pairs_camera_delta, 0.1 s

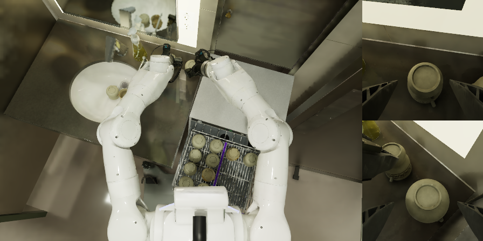R 65 -268 1186, -34 -28 90, 84 -51 16, 77. L -57 -303 1209, 9 -36 93, 99 12 -5, 73. Camera 1135, -1 -31 -95

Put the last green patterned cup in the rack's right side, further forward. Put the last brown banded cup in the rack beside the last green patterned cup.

R: position x=+0 y=+0 z=+6 rotation rx=-0.1 ry=+0.0 rz=+0.1 grip=+9 | L: position x=+1 y=-2 z=+4 rotation rx=+0.0 ry=+0.0 rz=-0.1 grip=+12
